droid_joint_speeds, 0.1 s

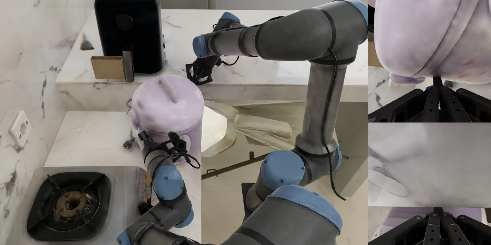R joints -151 -104 -106 -73 131 47, 272 -721 -7, 49 47 -74, -84 48 -26, 0. L joints -136 -135 -91 19 67 80, 419 -459 -13, 30 -86 -42, -45 26 -86, 0. Camera 279 197 761, 1 -69 -73, -100 -2 0

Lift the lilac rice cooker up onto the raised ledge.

[0.00, 0.01, -0.01, 0.00, 0.00, 0.00, 0.99, 0.00, 0.00, 0.00, 0.00, 0.01, 0.00, 1.00]
